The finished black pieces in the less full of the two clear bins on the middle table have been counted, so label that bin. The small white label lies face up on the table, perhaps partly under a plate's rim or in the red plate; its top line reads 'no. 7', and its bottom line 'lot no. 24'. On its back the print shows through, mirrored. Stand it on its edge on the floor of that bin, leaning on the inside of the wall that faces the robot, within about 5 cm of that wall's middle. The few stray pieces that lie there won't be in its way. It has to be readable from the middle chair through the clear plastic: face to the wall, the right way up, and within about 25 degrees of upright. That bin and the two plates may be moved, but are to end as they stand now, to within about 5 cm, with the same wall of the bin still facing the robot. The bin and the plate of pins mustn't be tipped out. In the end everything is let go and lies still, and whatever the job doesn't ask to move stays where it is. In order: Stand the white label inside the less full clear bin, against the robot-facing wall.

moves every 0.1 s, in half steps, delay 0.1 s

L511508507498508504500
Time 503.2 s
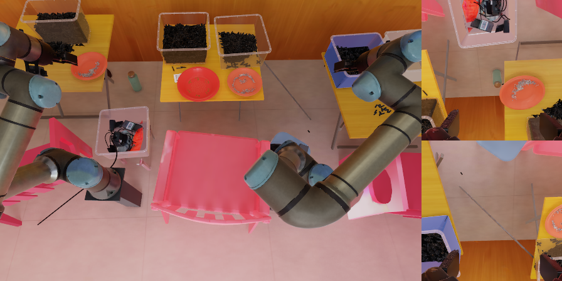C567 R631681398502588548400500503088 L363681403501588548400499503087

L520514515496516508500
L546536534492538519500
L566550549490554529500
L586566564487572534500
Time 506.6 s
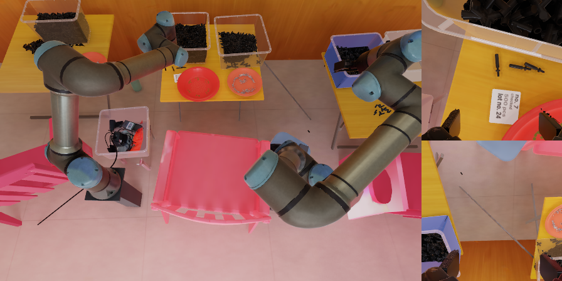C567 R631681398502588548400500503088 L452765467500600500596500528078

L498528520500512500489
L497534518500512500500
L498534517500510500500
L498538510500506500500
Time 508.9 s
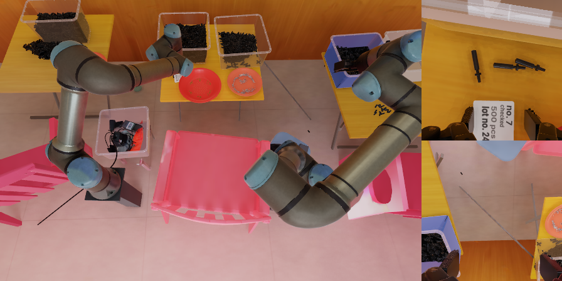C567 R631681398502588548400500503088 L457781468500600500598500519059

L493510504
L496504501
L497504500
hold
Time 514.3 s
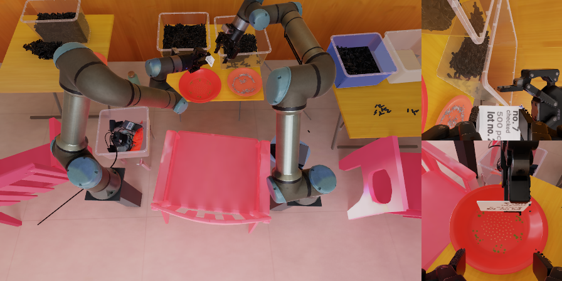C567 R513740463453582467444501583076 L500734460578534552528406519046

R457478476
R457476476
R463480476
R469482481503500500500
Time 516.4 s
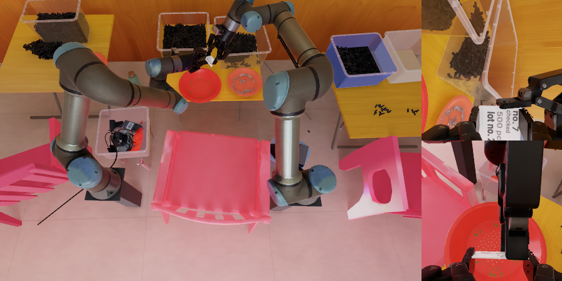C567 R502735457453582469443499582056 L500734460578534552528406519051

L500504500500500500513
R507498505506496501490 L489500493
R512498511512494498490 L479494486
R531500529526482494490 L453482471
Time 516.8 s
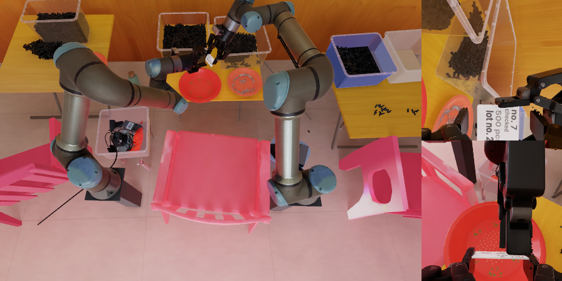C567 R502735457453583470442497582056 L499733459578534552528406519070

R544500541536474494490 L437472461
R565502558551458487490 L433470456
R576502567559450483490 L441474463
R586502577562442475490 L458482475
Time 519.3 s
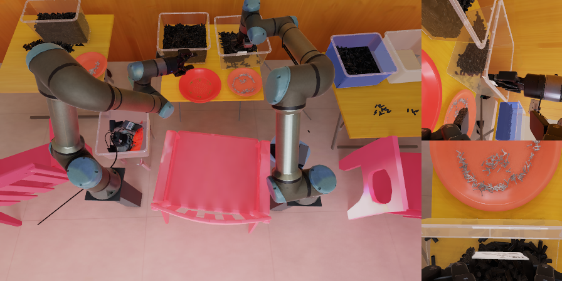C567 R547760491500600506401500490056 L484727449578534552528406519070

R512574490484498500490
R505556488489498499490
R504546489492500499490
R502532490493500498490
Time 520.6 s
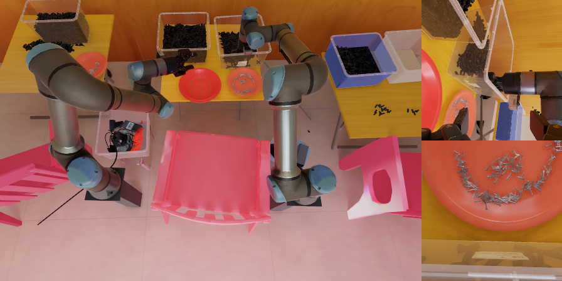C567 R549776489501600495401500488060 L484727449578534552528406519070

R499500498500500500510
hold
hold
R498486504503500500500
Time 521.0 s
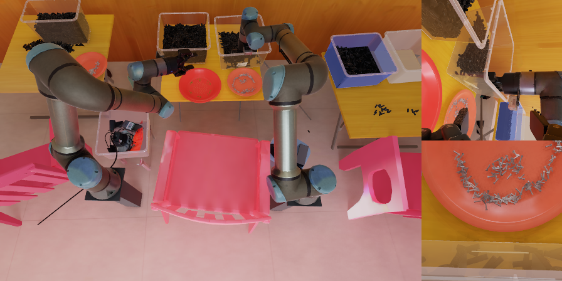C567 R549776488501600495401500488074 L484727449578534552528406519070

R498474507506500501500
R497440515514500501500
R496412521521500504500
R497382518529500504500
R498368510532500505500
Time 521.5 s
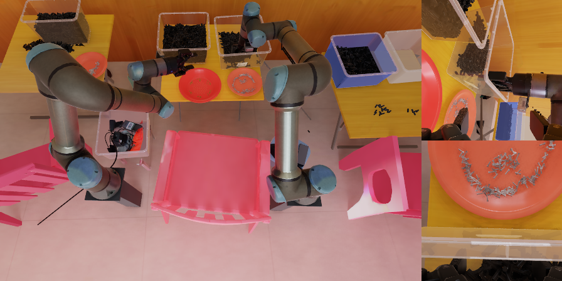C567 R549765491500600504401500489074 L484727449578534552528406519070

R500368503534500503500
R498376501531500503500
R499410498523500502500
R499436498515500503500
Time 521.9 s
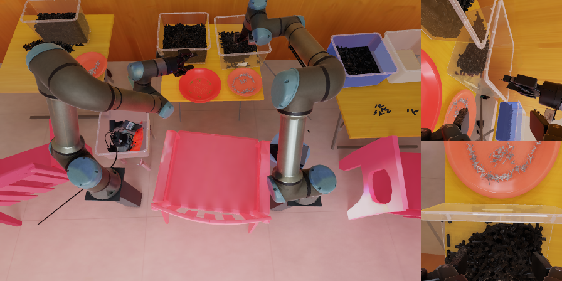C567 R549745492498597522401500489074 L484727449578534552528406519070

R499472498508500501500
R498484501
R498496501
R499496498
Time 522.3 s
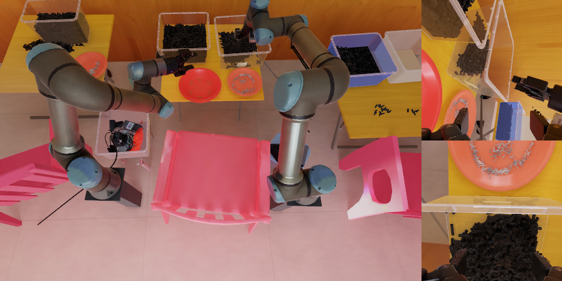C567 R549738492497596529401500489074 L484727449578534552528406519070

hold
hold
R498494501
R498494501
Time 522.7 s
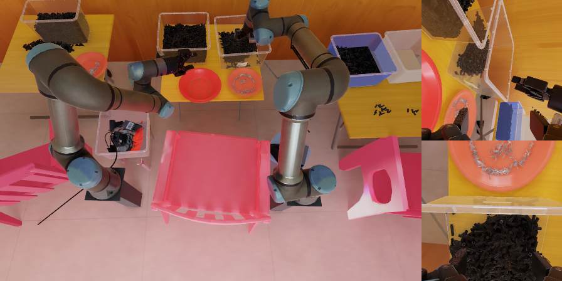C567 R549738492497596529401500489074 L484727449578534552528406519070

R498496501
hold
hold
hold
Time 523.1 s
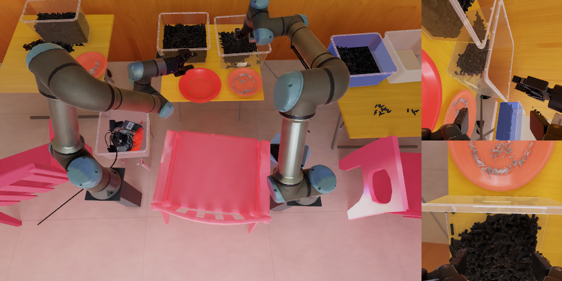C567 R549737492497596529401500489074 L484727449578534552528406519070

hold
hold
hold
hold
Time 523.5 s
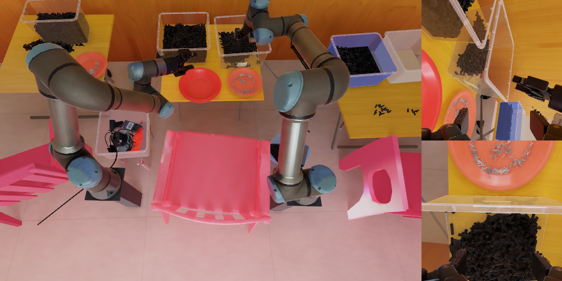C567 R549737492497596529401500489074 L484727449578534552528406519070

hold
hold
hold
hold
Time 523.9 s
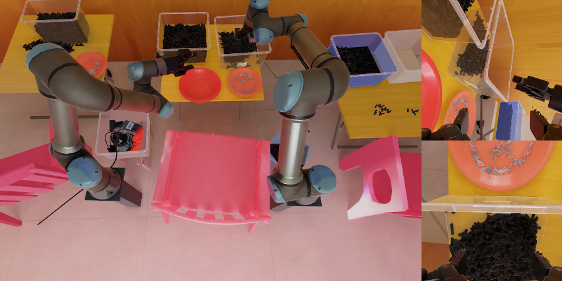C567 R549737492497596529401500489074 L484727449578534552528406519070

hold
hold
hold
hold
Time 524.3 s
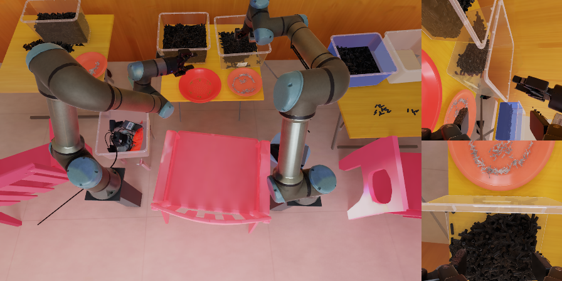C567 R549737492497596529401500489074 L484727449578534552528406519070

done
